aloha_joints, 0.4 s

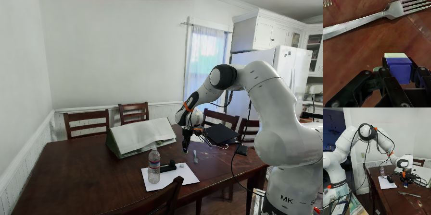R joints -41 43 3 -99 -1 143 -48, 526 -407 57, 1 0 -100, -18 98 0, 32. Camera 89 553 589, 55 -81 -21, -82 -57 2
[-0.709, 0.749, 0.056, -1.730, -0.011, 2.497, -0.829, 0.37]

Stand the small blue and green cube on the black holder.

[-0.663, 0.574, 0.113, -1.934, -0.074, 2.514, -0.938, 0.00]
